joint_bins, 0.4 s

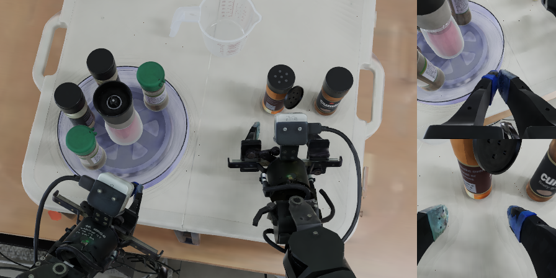R joints 13 14 -37 51 30 -10 7, 365 -107 37, 85 15 -51, 17 -99 -1, 60. L joints 17 -35 43 98 -27 24 -1, 221 86 92, 79 -29 -54, -34 -94 0, 0. Camera 58 -42 911, 29 5 -96, 16 -99 0

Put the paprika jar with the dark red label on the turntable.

157 110 127 83 128 140 135 165 128 128 127 130 128 128 131 0
